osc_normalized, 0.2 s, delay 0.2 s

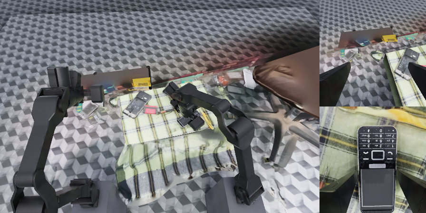R 352 -118 16, 12 -19 -97, -84 -55 1, 59. L 349 307 263, 74 -2 -67, -2 -100 0, 86. Camera -122 8 862, 54 1 -84, -2 -100 -3

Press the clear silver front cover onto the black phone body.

[0.001, 0.013, 0.110, 0.002, -0.004, 0.000, -0.42, 0.000, 0.000, 0.000, 0.000, 0.000, 0.000, -1.00]
